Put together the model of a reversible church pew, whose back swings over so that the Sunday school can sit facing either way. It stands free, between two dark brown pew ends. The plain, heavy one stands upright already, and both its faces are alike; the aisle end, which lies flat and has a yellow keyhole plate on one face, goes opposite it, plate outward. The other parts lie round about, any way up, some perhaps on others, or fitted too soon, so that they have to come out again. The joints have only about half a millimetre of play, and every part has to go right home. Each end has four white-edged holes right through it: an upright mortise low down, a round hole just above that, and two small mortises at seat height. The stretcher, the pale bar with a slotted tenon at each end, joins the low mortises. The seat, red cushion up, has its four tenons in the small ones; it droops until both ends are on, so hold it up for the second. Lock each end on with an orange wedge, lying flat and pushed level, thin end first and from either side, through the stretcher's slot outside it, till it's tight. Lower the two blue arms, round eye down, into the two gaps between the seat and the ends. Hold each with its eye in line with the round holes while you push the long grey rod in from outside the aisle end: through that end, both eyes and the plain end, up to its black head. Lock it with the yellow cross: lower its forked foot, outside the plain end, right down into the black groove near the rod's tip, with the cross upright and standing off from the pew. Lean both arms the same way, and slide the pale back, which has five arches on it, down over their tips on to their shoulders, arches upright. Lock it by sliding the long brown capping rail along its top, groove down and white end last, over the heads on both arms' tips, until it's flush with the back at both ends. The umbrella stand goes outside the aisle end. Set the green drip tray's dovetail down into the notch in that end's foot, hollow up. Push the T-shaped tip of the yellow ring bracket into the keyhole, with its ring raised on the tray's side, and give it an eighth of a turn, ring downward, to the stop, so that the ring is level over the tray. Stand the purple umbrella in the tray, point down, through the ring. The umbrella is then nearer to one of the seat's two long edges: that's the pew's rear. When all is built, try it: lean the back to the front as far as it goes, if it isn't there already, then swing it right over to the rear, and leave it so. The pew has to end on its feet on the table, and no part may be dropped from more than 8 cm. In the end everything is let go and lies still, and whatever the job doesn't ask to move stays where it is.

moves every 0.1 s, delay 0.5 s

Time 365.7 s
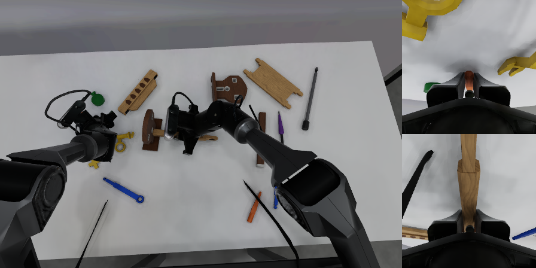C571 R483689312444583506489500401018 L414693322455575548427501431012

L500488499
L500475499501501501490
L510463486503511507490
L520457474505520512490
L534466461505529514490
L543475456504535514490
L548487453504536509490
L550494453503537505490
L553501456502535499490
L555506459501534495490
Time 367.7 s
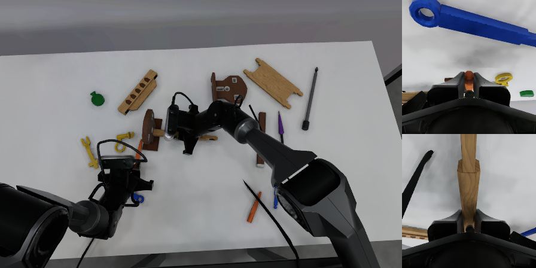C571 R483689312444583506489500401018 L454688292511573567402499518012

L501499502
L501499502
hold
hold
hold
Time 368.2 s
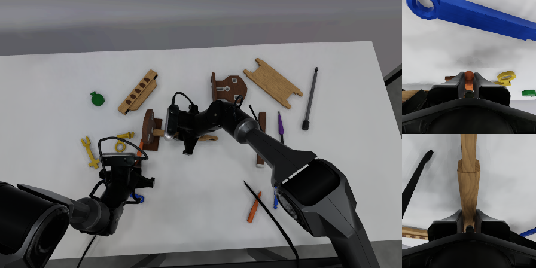C571 R483689312444583506489500401018 L454688293511573567402499518012

hold
L503499501500501500490
L504499502499501500490
L506499503497502500490
L507499502496502501490
L507498503497502501490
L507496505498502501490
L506496508
L505496509
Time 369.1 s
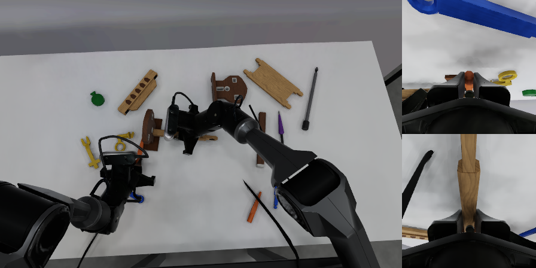C571 R483689312444583506489500401018 L455689294512574567402500517012

L504496509
L502495509
L502494512
L502494513
L501494511
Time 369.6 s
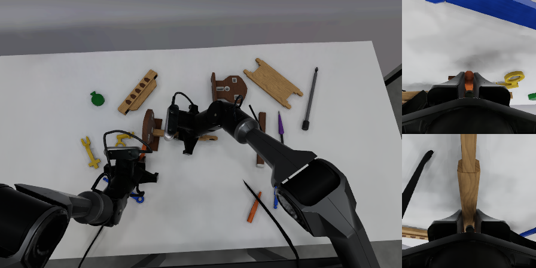C571 R483689313444583506489500401018 L457689296513576564402501519012

R499500498 L501494509
R499500497 L501494508
R499500497 L501494507
R499500497 L501494507
R498500497 L500494507
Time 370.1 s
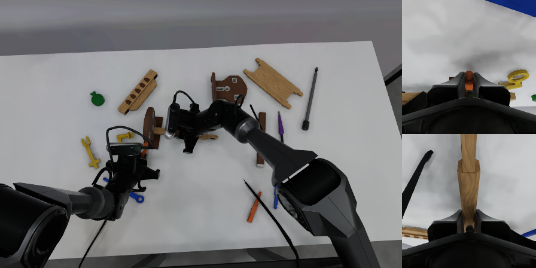C571 R483689314444583508487500401018 L457690297513577562402501519012

R498500497 L500494507
R498500497 L501494506
R498500497 L501495505
R498500496 L501495504
R498500496 L500495504
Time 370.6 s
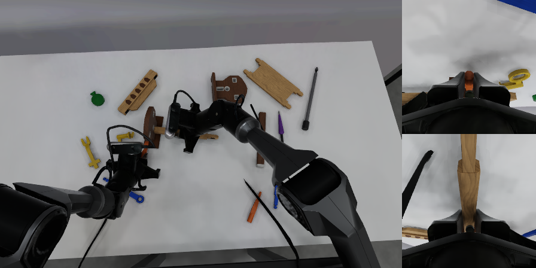C571 R484689314444583508487501401018 L458690298513577562402500520012

R498500497 L500496504
R498500497 L500496504
R498500497 L501496504
R498500497 L501496503
R499500497 L501497503
R499500497 L500497503
R499500497 L500497503
R499500497 L501497503
R499500498 L501497503
R499500498 L501497502
R499500498 L500498502
R499500498 L500498502
R499500498 L501498502
R499500498 L501498502
R499500498 L500498502
R499500498 L500498502
R499500498 L500498502
L501498502
L501499502
L501499501
L500499501
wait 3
L497499494
L494500488
L491501482
L490502478
R504501505 L488501465494505500490
R507501512501504501490 L488496455492509499490
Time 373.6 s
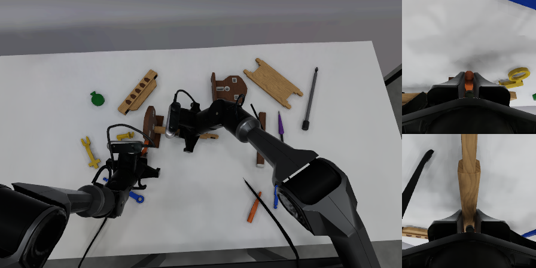C571 R484689314444582508487501401018 L457689298513577562402500520012

R510501517502507501490 L487491442490516497490
R513504522502509500490 L488488432489521496490
R516506528504511499490 L495491435490526497490
R519509534506511498490 L502496439491531499490
R523512542509512498490 L512504455493538503490
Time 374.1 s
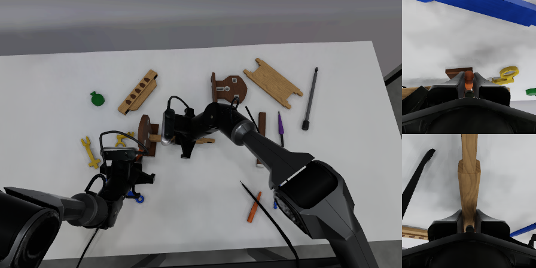C571 R479687307444583499497497400018 L453686292515575564402500522012

R525513547511513498490 L520509468496545507490
R527514551513513497490 L526519480498549511490
R525513550513512497490 L529524489501552514490
R521512545513510497490 L525526479499541513490
R516509537513506498490 L520526467497529511490
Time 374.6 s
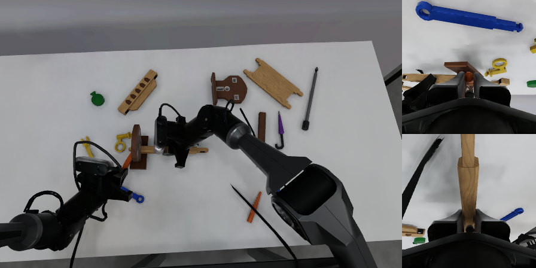C571 R476684299442580489502488401018 L448676284533572561408509538013

R511506531512504498490 L516524461495521508490
R511507530512503498490 L516524460494518507490
R511507530512503498490 L516524459494517507490
R511506530512503498490 L516524459494517507490
R511506530512503498490 L516524459494517507490
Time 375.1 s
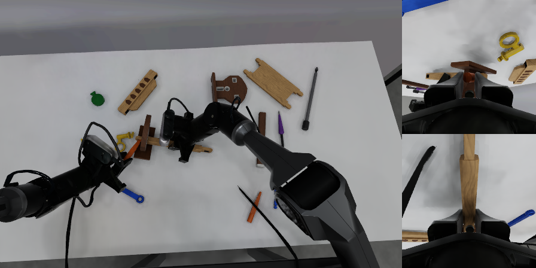C571 R480686304442581495492488401018 L451675293550571550430499572016

R510506529511504499490 L514521463494515506490
R509505529511504499490 L514520464494515505490
R509505529511504499490 L513520464494514505490
R509505530511505499490 L513520465494514505490
R508505530511505499490 L513519465494513505490
